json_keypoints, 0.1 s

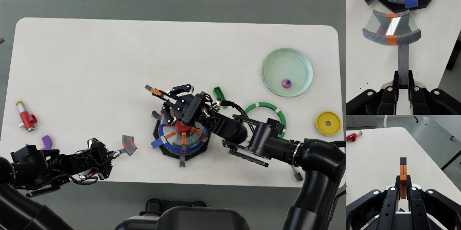R 440 78 241, 47 74 -47, 88 -44 19, 12. L 263 239 113, 26 -34 -90, -91 -39 -11, 15. Camera 140 29 1358, 21 1 -98, 5 -100 0
{"right": {"points": [382.6, -11.3, 297.2, 425.4, 85.1, 237.8, 453.8, 70.8, 243.8]}, "left": {"points": [231.6, 280.0, 221.0, 246.8, 232.0, 110.7, 278.4, 245.4, 114.7]}}

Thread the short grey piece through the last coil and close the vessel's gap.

{"right": {"points": [364.6, 15.5, 285.1, 409.2, 111.0, 226.7, 427.0, 102.6, 230.0]}, "left": {"points": [231.8, 280.1, 221.3, 253.6, 234.8, 111.8, 271.9, 242.6, 114.1]}}
